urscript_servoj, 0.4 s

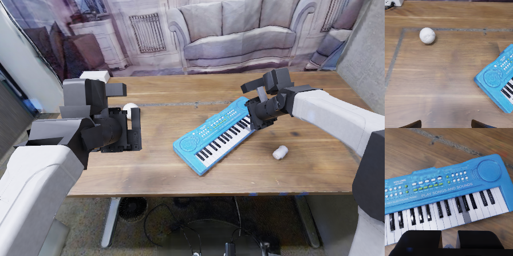R joints 10 114 94 -33 -9 -12, 481 -142 115, 57 27 -78, 44 -90 0, 0. L joints 0 72 72 -43 -1 0, 334 253 226, 73 2 -68, 2 -100 -1, 74. Camera 0 63 634, 69 1 -73, -1 -100 -3
servoj([0.1811, 1.9812, 1.6489, -0.5756, -0.1650, -0.2142]) # right
rq_move(255) # right
servoj([0.0037, 1.2621, 1.2546, -0.7424, -0.0103, -0.0016]) # left
rq_move(0) # left

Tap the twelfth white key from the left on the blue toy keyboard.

servoj([0.1976, 2.1075, 1.7475, -0.6045, -0.2029, -0.2819]) # right
